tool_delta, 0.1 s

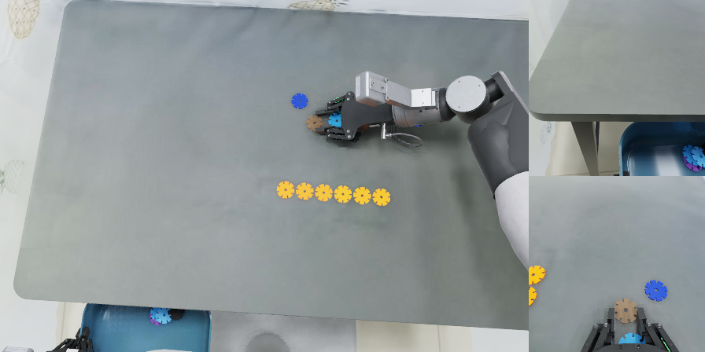R 106 841 321, -84 54 7, 6 -3 100, 26. L -337 915 -63, 9 67 74, 100 -7 -5, 3. Camera 854, -1 97 25, 100 1 0

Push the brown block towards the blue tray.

R518491526509500494499 L500500500500500500497
